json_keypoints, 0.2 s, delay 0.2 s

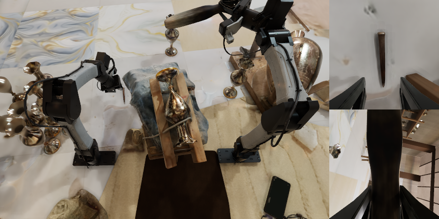R 434 -212 487, 67 74 -5, -13 19 97, 34. L 364 261 76, 17 -24 -95, 12 -96 27, 42. Camera -197 7 886, 47 0 -88, -2 -100 -1
{"right": {"points": [352.9, -300.8, 492.6, 437.3, -217.3, 460.6, 430.1, -207.3, 512.8]}, "left": {"points": [343.8, 290.6, 190.2, 368.2, 231.7, 83.8, 360.5, 291.2, 67.3]}}

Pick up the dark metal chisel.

{"right": {"points": [352.9, -300.8, 492.6, 435.0, -214.2, 477.0, 432.4, -210.4, 496.4]}, "left": {"points": [360.7, 278.9, 164.4, 371.3, 227.9, 53.4, 364.3, 276.0, 41.9]}}
